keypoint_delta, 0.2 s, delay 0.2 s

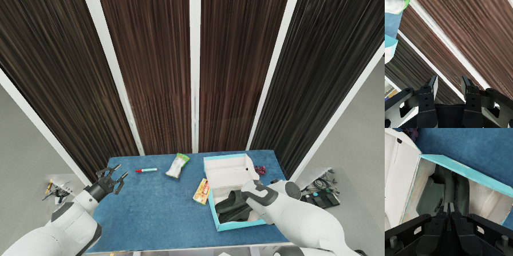R 310 1005 436, -15 94 31, 50 34 -79, 1. L -345 799 486, 59 2 81, -59 -67 44, 38. Camera 1154, -1 73 69, 100 2 0

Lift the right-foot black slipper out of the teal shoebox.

R502502503502502496498498503 L500500500497496502503502498
